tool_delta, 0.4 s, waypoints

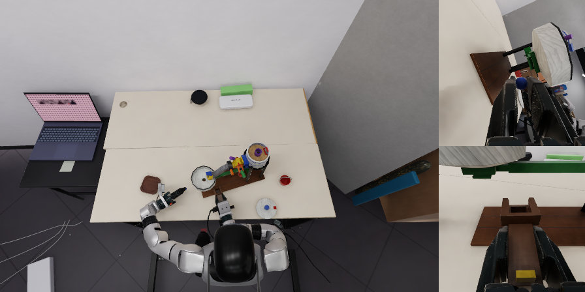R -15 1051 247, -30 19 94, 95 -2 31, 23. L -184 1031 274, 81 2 58, 22 -93 -28, 13. Camera 1116, -1 90 44, 100 1 0

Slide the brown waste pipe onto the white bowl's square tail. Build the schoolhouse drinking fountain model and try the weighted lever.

R508471508506504500488 L503501500499500500487
